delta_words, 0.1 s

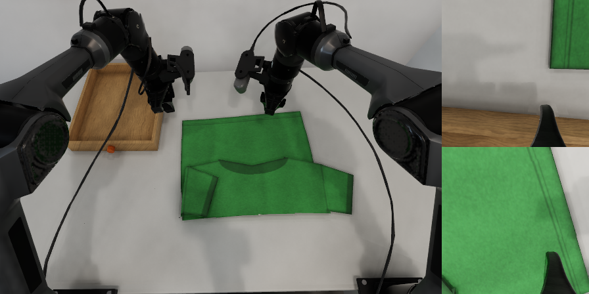R 100 537 426, -5 99 12, 30 -10 95, 31. L -145 524 426, 15 99 7, 8 6 -100, 36. Camera 621, -3 87 49, 100 4 0

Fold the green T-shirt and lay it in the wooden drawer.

R right 23 up 2 away 11 tipnear 1 ccw 9 tipleft 2 open 1 L right 26 down 13 away 5 tipaway 0 close 1
